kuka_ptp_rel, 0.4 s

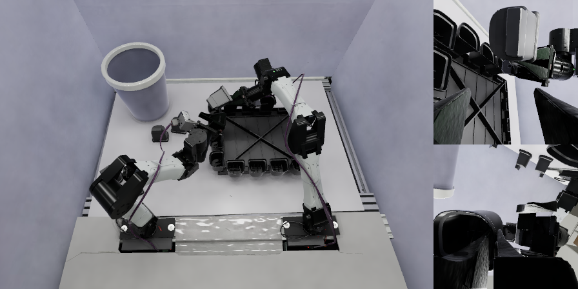R joints 17 138 134 -69 -58 84, 433 -3 216, -10 85 -52, -87 -33 -37, 6. L joints -45 88 38 46 -31 -65, 364 37 214, 97 -23 -7, -4 -46 89, 76. Camera -169 45 960, 49 0 -87, -2 -100 -1

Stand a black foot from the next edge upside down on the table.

R: PTP_REL {A1 4.63, A2 -4.69, A3 -9.30, A4 8.42, A5 0.61, A6 7.43}
R: GRIP(0.0)
L: PTP_REL {A1 5.46, A2 -0.49, A3 -6.88, A4 9.23, A5 1.86, A6 -4.21}
L: GRIP(75.9)
